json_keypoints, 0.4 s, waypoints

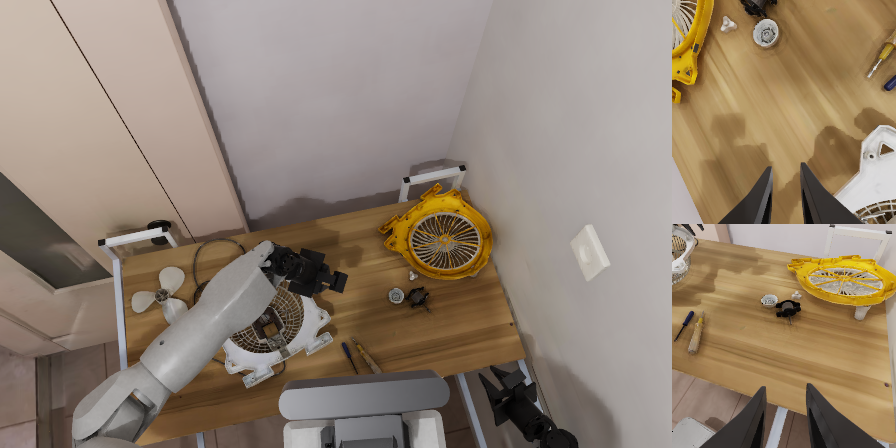R 261 -298 171, 80 38 -46, 43 -90 0, 27. L 510 32 137, 3 -49 -87, -89 39 -25, 19. Camera 60 27 1429, 42 -2 -91, -8 -100 -1
{"right": {"points": [165.0, -344.4, 226.7, 250.7, -277.4, 170.9, 271.0, -319.6, 171.1]}, "left": {"points": [507.1, 90.9, 242.0, 493.1, 39.6, 132.6, 527.9, 24.5, 142.2]}}

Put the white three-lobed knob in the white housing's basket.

{"right": {"points": [164.3, -346.3, 226.2, 250.0, -279.2, 170.3, 270.7, -322.3, 170.6]}, "left": {"points": [508.2, 18.6, 200.9, 496.2, -51.2, 101.1, 543.5, -52.0, 107.4]}}
